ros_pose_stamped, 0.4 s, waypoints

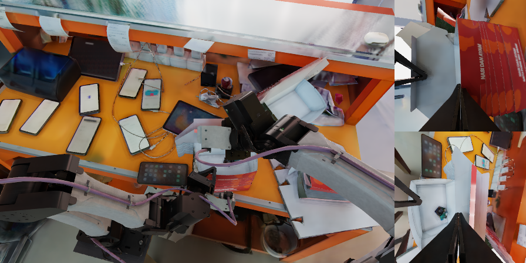R 274 50 237, 42 44 -79, 82 18 54, 0. L 209 63 159, 92 -29 -25, -26 0 -96, 0. Camera -97 37 812, 54 12 -83, 22 -97 0
right_pose: {position: {x: 0.2742, y: 0.0498, z: 0.2367}, orientation: {x: 0.554, y: 0.768, z: 0.319, w: 0.045}}
right_gripper: {position: 0.0000}
left_pose: {position: {x: 0.2087, y: 0.0627, z: 0.1591}, orientation: {x: -0.493, y: 0.619, z: -0.508, w: 0.340}}
left_gripper: {position: 0.0000}

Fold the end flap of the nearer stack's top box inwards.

right_pose: {position: {x: 0.2923, y: 0.0534, z: 0.2591}, orientation: {x: 0.529, y: 0.754, z: 0.377, w: 0.100}}
left_pose: {position: {x: 0.2086, y: 0.0637, z: 0.1568}, orientation: {x: -0.490, y: 0.626, z: -0.502, w: 0.342}}
